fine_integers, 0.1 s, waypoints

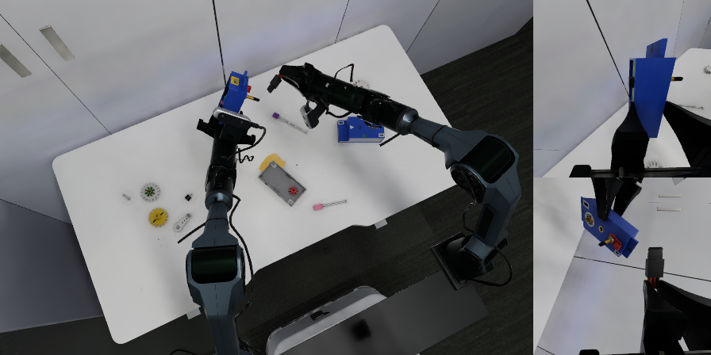R 549 -78 360, 81 54 -25, 13 26 96, 17. L 560 70 250, 81 -42 -41, -56 -77 -30, 46. Camera 132 192 1229, 23 -13 -96, -43 -90 2
54851,-7810,35962,8400,18960,13484,1680,56035,7023,25000,23669,-10221,16548,4593

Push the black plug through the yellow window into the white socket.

56548,-7080,37357,6471,18608,13475,272,56001,6980,24980,23558,-10403,16534,2966
